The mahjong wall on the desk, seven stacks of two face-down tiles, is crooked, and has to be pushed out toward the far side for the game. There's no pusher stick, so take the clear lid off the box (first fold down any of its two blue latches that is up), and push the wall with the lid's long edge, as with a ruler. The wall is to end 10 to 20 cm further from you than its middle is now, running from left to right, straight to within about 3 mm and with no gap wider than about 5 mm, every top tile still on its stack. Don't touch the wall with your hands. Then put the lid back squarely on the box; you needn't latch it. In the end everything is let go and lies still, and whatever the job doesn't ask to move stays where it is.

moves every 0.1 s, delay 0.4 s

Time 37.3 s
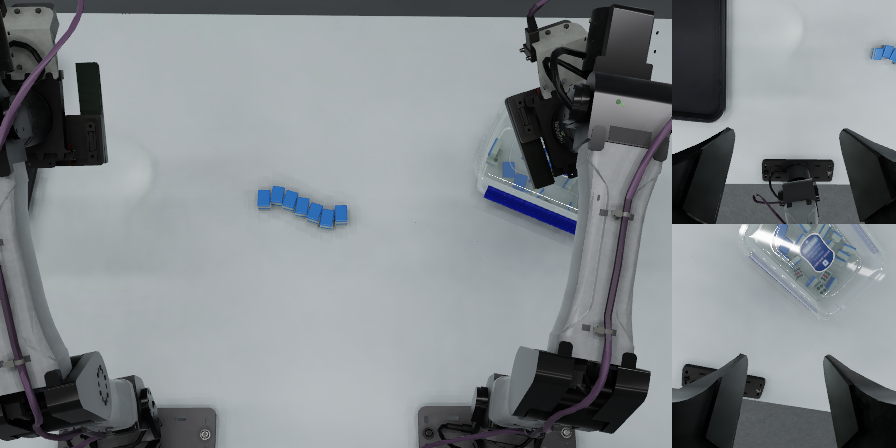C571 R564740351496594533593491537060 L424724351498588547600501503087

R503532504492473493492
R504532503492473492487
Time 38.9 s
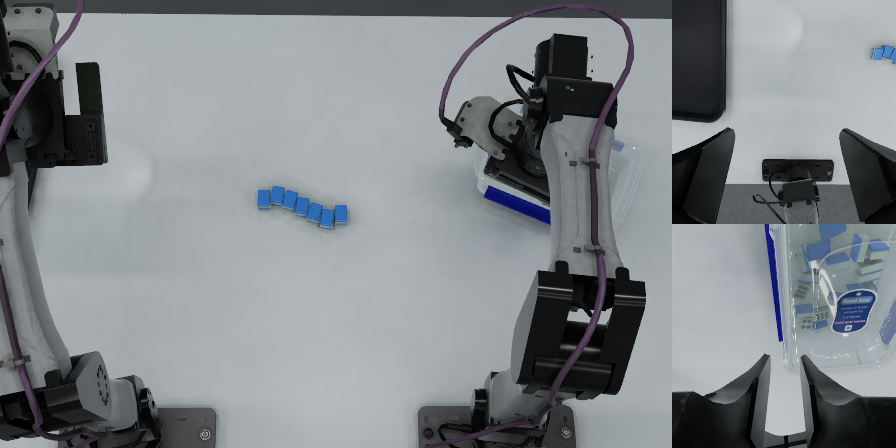C571 R567770354499600509545493589025 L424724351498588547600501503087

R501508496497498499500
R501505496497499499500
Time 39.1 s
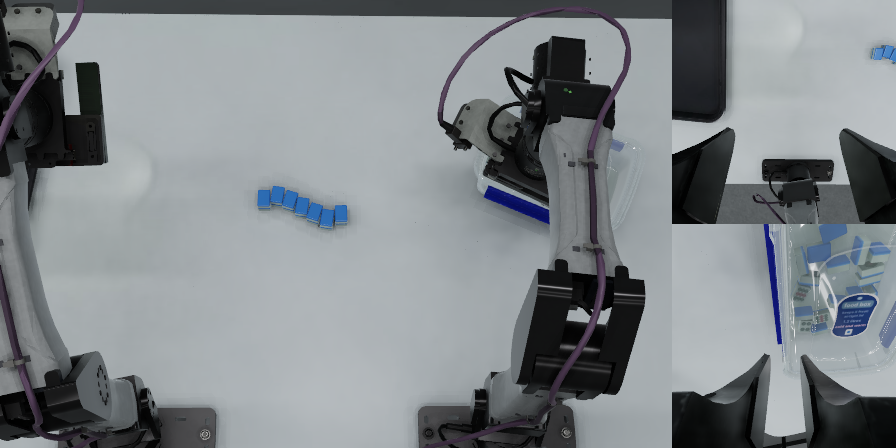C571 R567771354500600509544492589025 L424724351498588547600501503087

R501504495496499499500
R501504495496499499500
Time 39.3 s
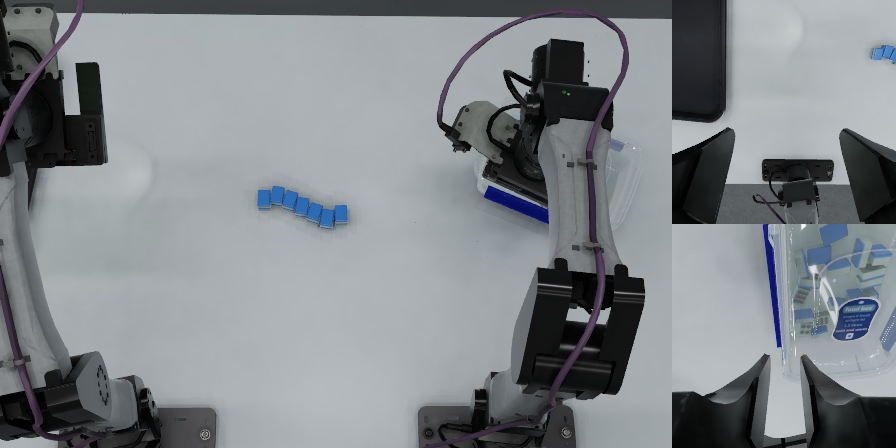C571 R567773354500600509544492589025 L424724351498588547600501503087

R501504494496499499500
R501504494496499499500
